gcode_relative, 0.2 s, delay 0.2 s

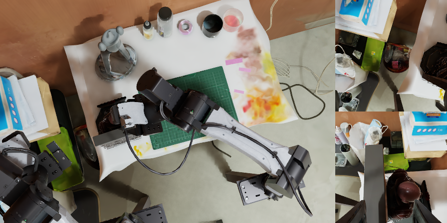R 291 149 258, 3 76 -65, 100 -2 2, 46. L 254 369 321, 45 14 -88, 31 -95 1, 98. Camera 162 79 1157, 14 -5 -99, -28 -96 1

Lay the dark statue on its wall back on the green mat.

T1 G91 G1 X0.0 Y0.0 Z0.0 A0.0 B0.1 C0.1 S45.5
